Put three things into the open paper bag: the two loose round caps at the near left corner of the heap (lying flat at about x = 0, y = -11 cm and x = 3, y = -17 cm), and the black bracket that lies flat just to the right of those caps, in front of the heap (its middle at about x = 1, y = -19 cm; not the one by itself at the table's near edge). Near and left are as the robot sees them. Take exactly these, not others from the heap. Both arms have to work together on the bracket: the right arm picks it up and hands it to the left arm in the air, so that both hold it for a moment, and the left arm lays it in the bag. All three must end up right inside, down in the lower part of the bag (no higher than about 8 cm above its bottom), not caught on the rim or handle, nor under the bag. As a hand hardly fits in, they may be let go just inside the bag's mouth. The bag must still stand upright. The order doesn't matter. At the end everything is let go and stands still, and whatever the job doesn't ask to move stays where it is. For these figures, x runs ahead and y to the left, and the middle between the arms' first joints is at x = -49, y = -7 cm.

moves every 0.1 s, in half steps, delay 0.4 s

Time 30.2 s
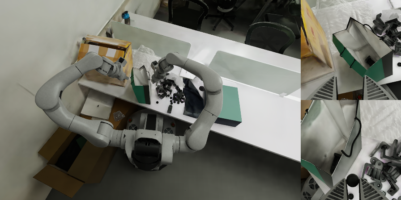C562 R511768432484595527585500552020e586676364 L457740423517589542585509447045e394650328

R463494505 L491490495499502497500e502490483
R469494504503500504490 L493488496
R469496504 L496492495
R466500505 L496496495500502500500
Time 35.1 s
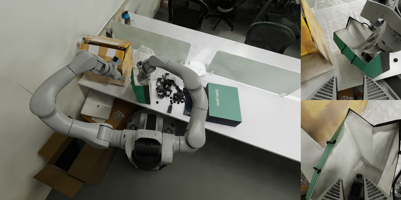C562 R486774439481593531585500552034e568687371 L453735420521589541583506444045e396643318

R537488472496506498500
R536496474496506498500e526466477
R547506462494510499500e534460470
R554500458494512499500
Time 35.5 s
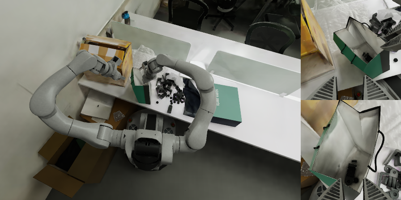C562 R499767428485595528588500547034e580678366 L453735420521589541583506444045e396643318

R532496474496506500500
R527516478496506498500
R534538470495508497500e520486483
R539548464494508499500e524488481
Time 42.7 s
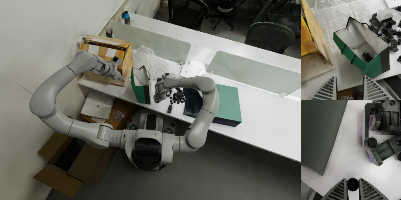C562 R521813412494598517595501531020e592691365 L453735420521589541583506444045e396643318

R475386521510490503490
R467388528512488504490
R452402540512488504490
R439414551510488503490
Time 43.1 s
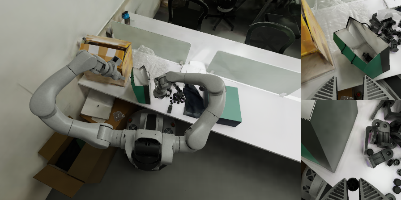C562 R517788413490597522593501538020e594679360 L453735420521589541583506444045e396643318

R436446552508490502490
R439472547505492503490
R441488543505492503490
R465496527504494500490
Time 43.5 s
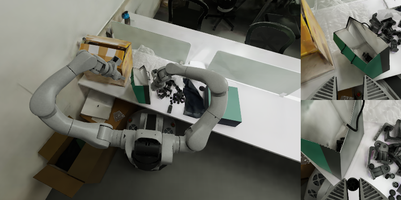C562 R509771420486595527590501544020e590673360 L453735420521589541583506444045e396643318

R463502528503494499490
R452502540504494502490
R441504548505492503490
R464506526
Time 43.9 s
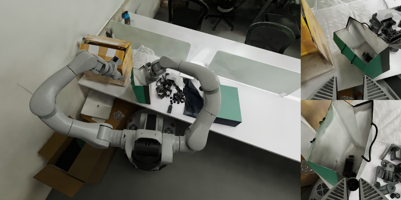C562 R499767428483594530588501548020e581673364 L453735420521589541583506444045e396643318

R470526523
R467542532
R464550533e458558523
R476536519500496500490e474544515
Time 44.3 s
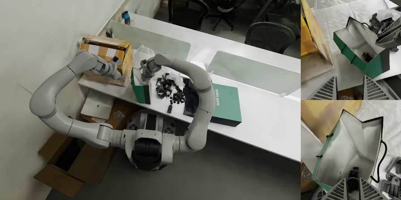C562 R490767436481593532586501551020e573677368 L453735420521589541583506444045e396643318

R490538510
R492536511
R492536511
R496532512
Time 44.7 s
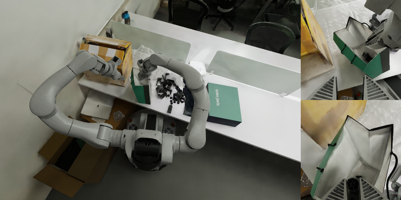C562 R484775442480593532585501552020e566684371 L453735420521589541583506444045e396643318

R499526511
R500520509
R498516508
R501514507
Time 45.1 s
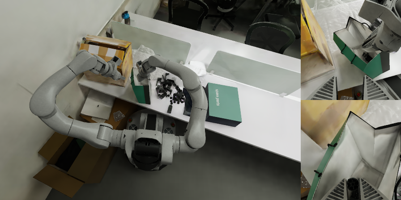C562 R483780443480593531585501553020e564688372 L453735420521589541583506444045e396643318

R501514507
R502514508
R501514507
R501512507
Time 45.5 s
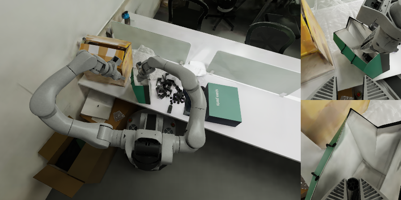C562 R482783444480593531585501553020e563691373 L453735420521589541583506444045e396643318

R502508505
R503504506
R504502505
R504502505
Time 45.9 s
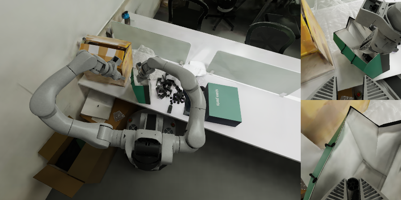C562 R481785444480593531585501552020e562692373 L453735420521589541583506444045e396643318

R504504505
R503502504
hold
hold
hold
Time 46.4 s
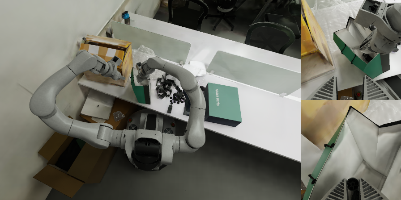C562 R482785445480593531585501552020e562692373 L453735420521589541583506444045e396643318

R501498498500500500517
R501496498500500500517
R511452483500502500516
R519408469
R521380466
R521378466
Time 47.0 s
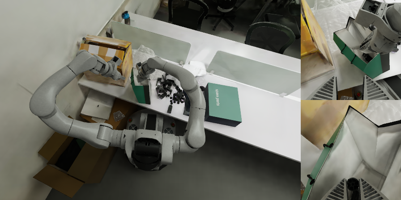C562 R482784444480593531585501552033e564689372 L453735420521589541583506444045e396643318

R518396471e528452481
R513412475e522462484
R508454484
R501478494
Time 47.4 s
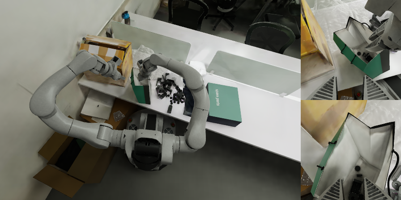C562 R487765438481593532586501551035e568681370 L453735420521589541583506444045e396643318

R497492494
R497494494
R496494495
R496494495
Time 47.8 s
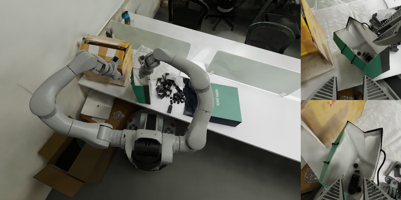C562 R489757436481593532586500551035e571676368 L453735420521589541583506444045e396643318

R496494495
R498496499
hold
hold
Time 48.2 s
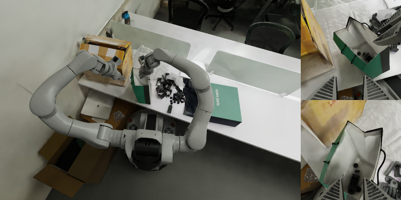C562 R488757435480593532586500552035e571675368 L453735420521589541583506444045e396643318

hold
hold
hold
hold
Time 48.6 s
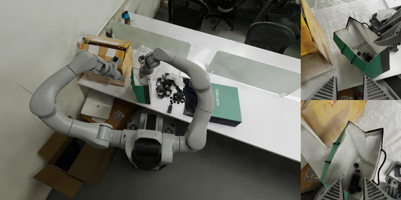C562 R488756435480593532586501552035e571675368 L453735420521589541583506444045e396643318

hold
hold
hold
hold
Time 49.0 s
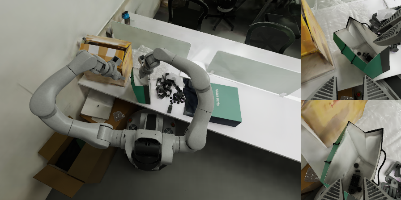C562 R488756435480593532586501552035e571675368 L453735420521589541583506444045e396643318

hold
hold
hold
hold
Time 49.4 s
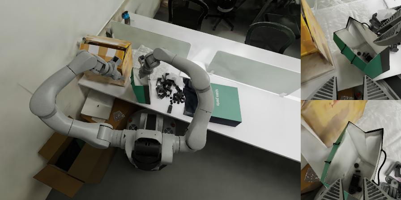C562 R488756435480593532586501552035e571675368 L453735420521589541583506444045e396643318

done
